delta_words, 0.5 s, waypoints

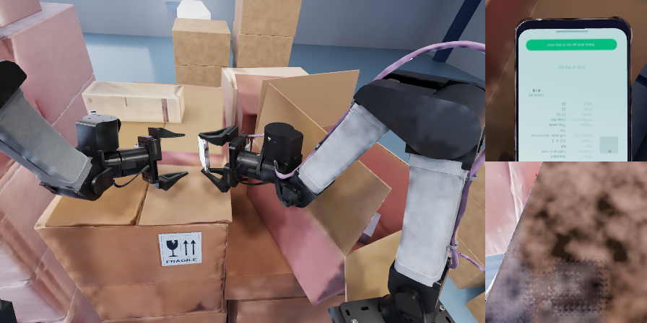R -55 368 461, -92 12 38, 7 99 -15, 88. L -117 393 484, 78 22 58, -11 -87 48, 89. Camera 520, 5 64 77, 100 -8 0

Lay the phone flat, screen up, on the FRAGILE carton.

R right 0 close 40 L right 28 up 5 away 21 tipaway 1 cw 1 tipright 1 open 1
